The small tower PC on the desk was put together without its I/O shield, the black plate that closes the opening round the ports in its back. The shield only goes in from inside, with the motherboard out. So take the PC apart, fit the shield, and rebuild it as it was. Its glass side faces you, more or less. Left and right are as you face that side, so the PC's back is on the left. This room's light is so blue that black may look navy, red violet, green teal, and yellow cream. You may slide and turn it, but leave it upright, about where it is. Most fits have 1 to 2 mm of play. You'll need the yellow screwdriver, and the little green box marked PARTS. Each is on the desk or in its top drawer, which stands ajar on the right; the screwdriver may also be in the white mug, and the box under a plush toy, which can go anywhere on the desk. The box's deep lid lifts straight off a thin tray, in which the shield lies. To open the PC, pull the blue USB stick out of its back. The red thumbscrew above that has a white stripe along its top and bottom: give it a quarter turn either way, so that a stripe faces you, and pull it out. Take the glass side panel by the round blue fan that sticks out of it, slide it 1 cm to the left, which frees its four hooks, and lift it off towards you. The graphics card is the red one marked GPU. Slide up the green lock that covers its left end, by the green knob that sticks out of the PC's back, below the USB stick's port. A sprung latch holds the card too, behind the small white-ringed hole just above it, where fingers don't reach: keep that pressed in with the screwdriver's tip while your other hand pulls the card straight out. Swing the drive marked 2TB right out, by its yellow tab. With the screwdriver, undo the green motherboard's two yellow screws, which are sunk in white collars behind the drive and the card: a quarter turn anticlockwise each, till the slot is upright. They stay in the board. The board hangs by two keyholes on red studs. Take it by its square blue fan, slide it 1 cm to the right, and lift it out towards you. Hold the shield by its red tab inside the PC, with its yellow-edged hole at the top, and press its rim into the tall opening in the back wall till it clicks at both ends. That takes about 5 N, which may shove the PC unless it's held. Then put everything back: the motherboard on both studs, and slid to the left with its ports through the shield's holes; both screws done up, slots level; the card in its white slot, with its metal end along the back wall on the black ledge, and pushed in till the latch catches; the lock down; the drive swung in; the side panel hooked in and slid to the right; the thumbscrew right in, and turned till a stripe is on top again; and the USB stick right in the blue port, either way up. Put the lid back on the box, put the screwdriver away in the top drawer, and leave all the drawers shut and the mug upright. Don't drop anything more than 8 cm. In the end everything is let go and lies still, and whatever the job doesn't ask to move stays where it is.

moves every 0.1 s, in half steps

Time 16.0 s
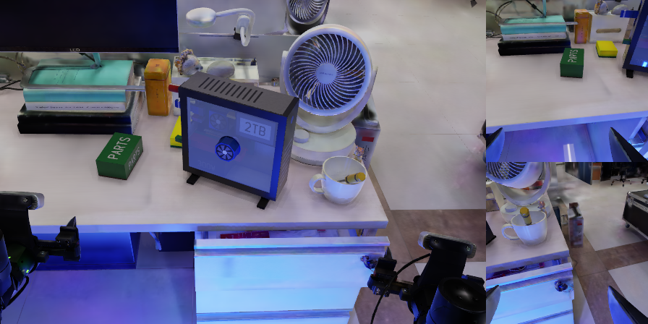C539 R579642369514522597598508484088 L426642382507523597600498493088

R476500518498498498500 L515496513497502490500
R453498536496494498500 L532494523496504480500
R446486547500496498500 L539478531499504472500
R469472537508502499500 L524470524506500477500
R465472539510502501500 L526470526504500478500
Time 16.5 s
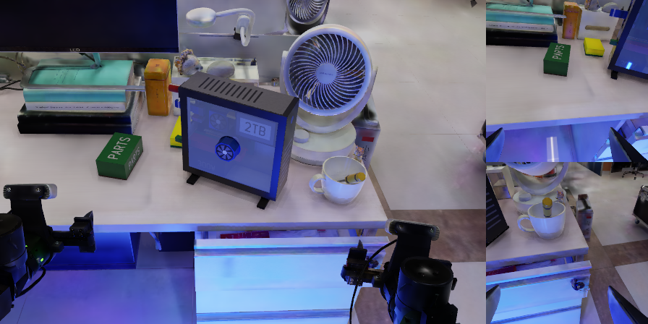C539 R568644376509528596599504490088 L433643386515528595598486489088

R456476544506500499500 L533476529500502474500
R444478551504496500500 L541474532499504470500
R463476538506498501500 L528476523504502478500
R463480536506498501460 L530476521504502478500
R454482542506498501460 L535478527500502474500
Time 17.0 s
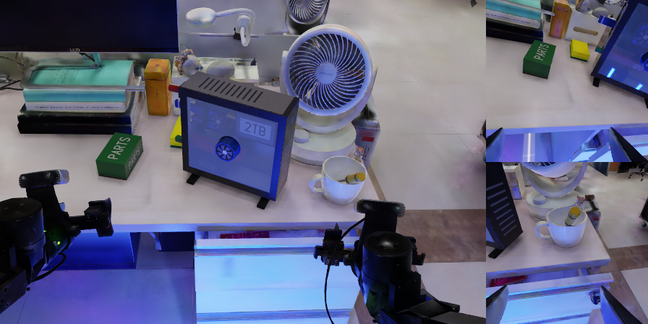C539 R557643385505529595600502494065 L441641391522529593594469487088

R443482552506496501470 L541476530499502470500
R463480538506498501489 L528478522502502476500
R463482536506498501460 L530478521502502476500
R454486544506498501460 L538480525500504474500
R443484552506494501469 L545480528497504470500
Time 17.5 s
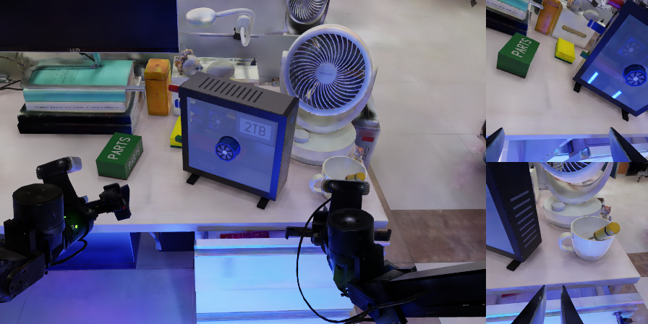C539 R545642395501528596600501498006 L449639397528528592587452488088

R463482536506498501489 L530480521500502478500
R463484536506498501500 L530482519500502476495
R456488544508496499500 L538484523500504474495
R444486551508494501500 L547484526499506470500
R461484536508496501500 L532482519500504476500
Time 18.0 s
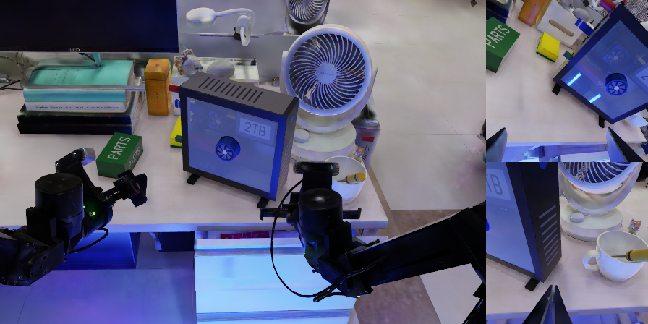C539 R535640405497525597600501502000 L457638401535526590577437488083

R461486536508496501500 L530482519500504476487
R452488543510494501500 L536486523500504474487
R440486550510494501500 L544486524497504470493
R459486534508496501500 L532484517500502478500
R481488514 L540484522499504470495
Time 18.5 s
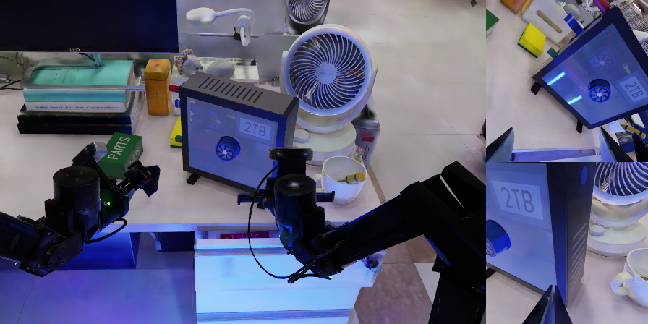C539 R525640414494521598600501506000 L465638406541523588565425489070

R496492504 L555488529496506462495
R498492502 L567488534494508454500
R498492502 L567486534494506452500
R498492502 L565488534494506452500
R500492500 L563490532494506452500
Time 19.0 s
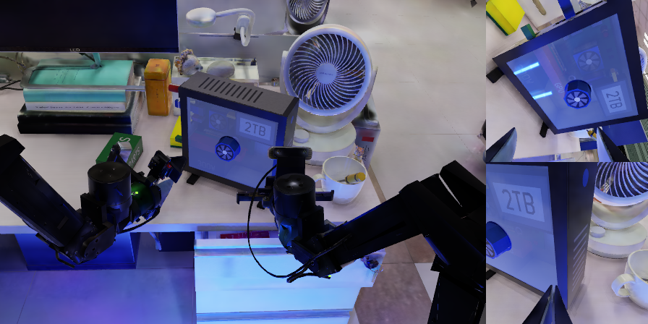C539 R524639414493520598600502506000 L480639414551514585538408493067

R500494500 L540488520497504468500
L534488517499504470500
L536490519499504470500
L540492518497504470500
L525488510498502480500
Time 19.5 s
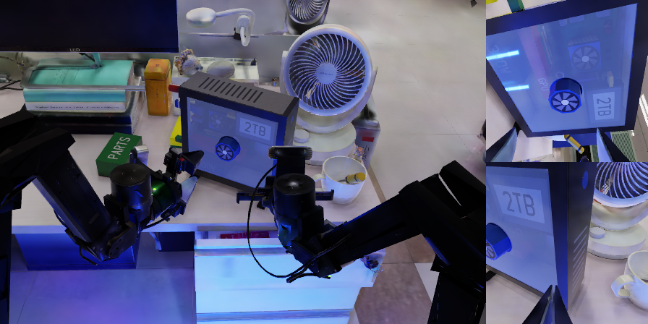C539 R524639414494520598600502506000 L488639418555507583517402496067

L519488508498502482500
L517492510500502482500
L519494510501502484500
L517490508501502486500
L515488507501502486500
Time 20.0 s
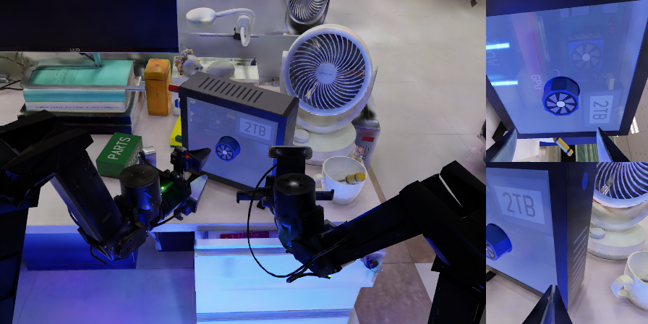C539 R524639414494519598600502506000 L492640421556502583507400498067

L515492507499502486500
L515494507499502488500
L513492505501502490500
L506490501501500492500
L502490500
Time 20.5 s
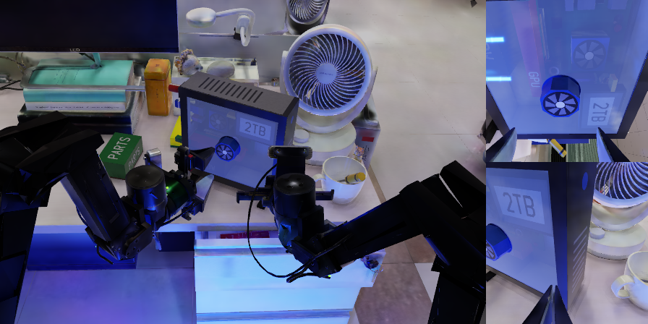C539 R524639414494519598600502506000 L495640422557500582501400500067

L500490500
L500490500
L500490500
L500492500
L500494500
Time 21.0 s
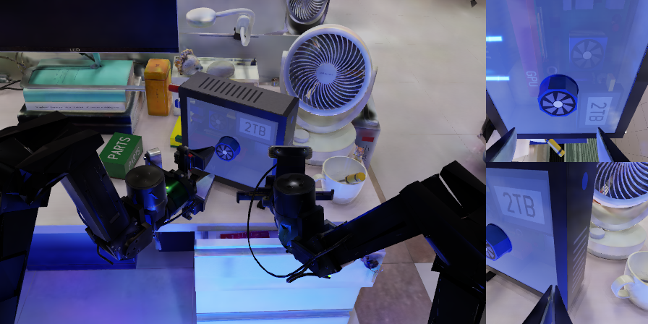C539 R524639414494519598600502506000 L495639422557499582500400499067

L500494500
L500496500
hold
R499504514 L510498517
R496506526500498498500 L519498532
R495512535 L524508540498498502500
R495512533 L519520536496498504500
R496510520 L512520525496498504500
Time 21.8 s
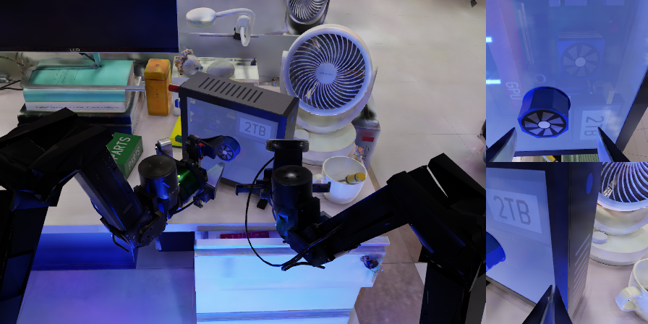C539 R524639420494519598600501506000 L499637428557496582498400497067

R497508514 L510516521496498504500
R497508512496498498500 L508514521
R497508512 L508514519
R497512510 L508516517
R499514508 L505514516
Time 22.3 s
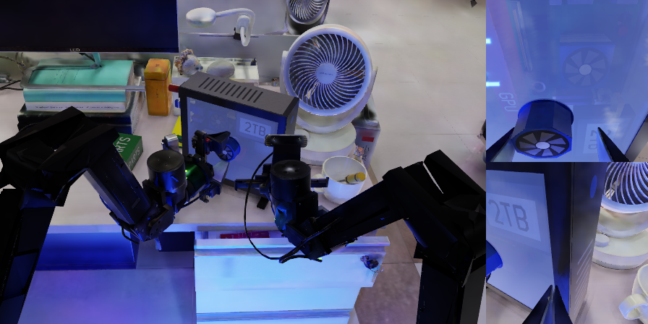C539 R523639423494519598600501506000 L502637433557497582498400497067

R499512508 L501514508496498504483
R499510510 L498514504496498504483
R499512512 L498514502498498502491
R499512512 L498504502
R499512506 L498504502500498500460
